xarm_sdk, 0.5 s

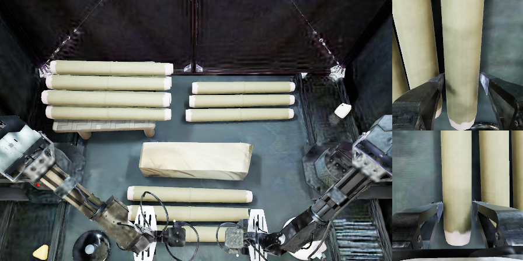R -201 -133 32, 18 40 -90, 98 -5 18, 42. L -195 134 39, 15 -10 -98, -99 1 -15, 47. Camera -303 17 959, 44 -2 -90, -1 -100 2
right.set_servo_cartesian([-200.7, -133.0, 32.3, 168.6, -23.7, 92.0])
right.set_gripper_position(549)
left.set_servo_cartesian([-194.7, 134.3, 39.4, -171.2, -5.7, -91.3])
left.set_gripper_position(618)

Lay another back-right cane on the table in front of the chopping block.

right.set_servo_cartesian([-203.2, -132.0, 30.3, 168.6, -24.0, 92.2])
right.set_gripper_position(709)
left.set_servo_cartesian([-195.7, 135.4, 31.3, -170.9, -5.5, -91.7])
left.set_gripper_position(778)
